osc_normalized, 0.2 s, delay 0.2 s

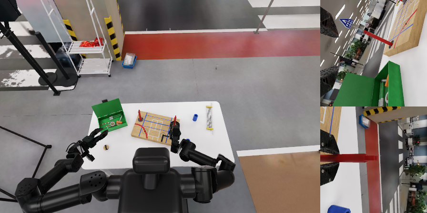R 517 -165 129, 93 -9 -35, -10 -100 -1, 16. L 423 355 226, 80 -55 -25, 43 81 -41, 57. Camera -108 -42 1327, 55 -1 -84, -2 -100 -1

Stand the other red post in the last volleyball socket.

[-0.001, -0.001, 0.038, 0.000, 0.000, 0.000, 1.00, 0.000, 0.000, 0.000, 0.000, 0.000, 0.000, -0.22]
